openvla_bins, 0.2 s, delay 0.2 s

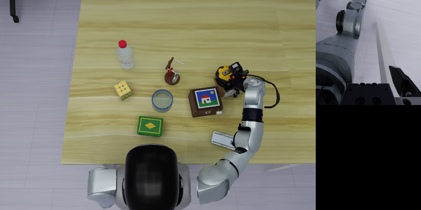R 256 -115 950, -37 -40 84, -86 48 -16, 69. L -220 355 1178, -8 -4 100, -98 20 -7, 80. Camera 975, 2 -35 -94

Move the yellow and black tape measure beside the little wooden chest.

138 129 132 122 135 148 158 128 128 128 128 128 128 255
